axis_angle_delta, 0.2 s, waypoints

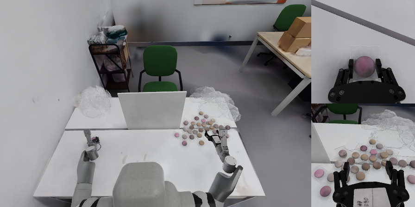R 422 -445 228, 96 0 -28, 1 -100 3, 70. L 525 459 26, 74 34 -58, 42 -91 -1, 42. Camera -73 -46 1124, 66 -2 -75, -5 -100 -2

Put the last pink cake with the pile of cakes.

right position: 0.0 0.0 0.0
left position: -2.0 -2.8 2.6; rotation: -0.01 -0.71 -0.70 1.3; gripper: 3.8
